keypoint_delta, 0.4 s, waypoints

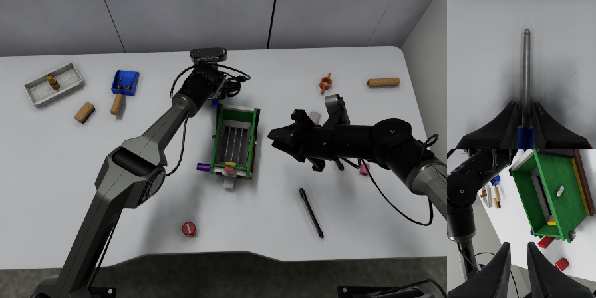R 103 652 307, -74 56 37, 41 82 -40, 17. L -31 833 534, 7 90 43, 100 -8 0, 18. Camera 853, -1 92 40, 100 1 0

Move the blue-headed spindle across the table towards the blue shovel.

R500500500498496502502504498 L501508503500498501509499501
